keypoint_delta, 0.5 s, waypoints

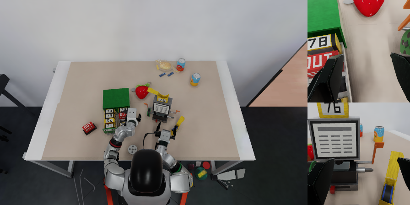R 99 962 419, 25 -1 97, 97 0 -25, 79. L -97 1008 509, 6 55 84, 100 0 -6, 57. Camera 1107, 2 86 51, 100 -2 0

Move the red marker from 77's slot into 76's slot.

R500500500496500501504500499 L447492531482526497446522464
